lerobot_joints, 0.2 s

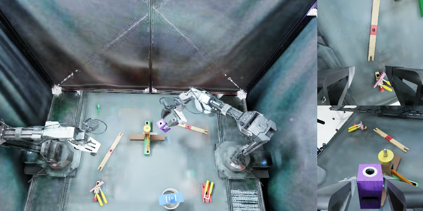R joints -42 1 16 55 70 -80, 132 -71 221, -48 63 -61, 87 44 -23, 35. L joints 3 -35 40 0 76 -68, -2 272 192, -1 -14 -99, -36 -92 13, 50. Camera -253 -18 1228, 43 -3 -90, 1 -100 3
{"right_j1.pos": -42.1, "right_j2.pos": 1.3, "right_j3.pos": 16.5, "right_j4.pos": 55.0, "right_j5.pos": 69.9, "right_j6.pos": -80.4, "right_grip.pos": 58, "left_j1.pos": 3.1, "left_j2.pos": -34.9, "left_j3.pos": 39.7, "left_j4.pos": 0.3, "left_j5.pos": 76.4, "left_j6.pos": -67.6, "left_grip.pos": 81}

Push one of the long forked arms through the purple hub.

{"right_j1.pos": -42.2, "right_j2.pos": 5.4, "right_j3.pos": 10.8, "right_j4.pos": 64.1, "right_j5.pos": 74.0, "right_j6.pos": -89.7, "right_grip.pos": 0, "left_j1.pos": 3.1, "left_j2.pos": -34.9, "left_j3.pos": 39.7, "left_j4.pos": 0.3, "left_j5.pos": 76.4, "left_j6.pos": -67.6, "left_grip.pos": 82}
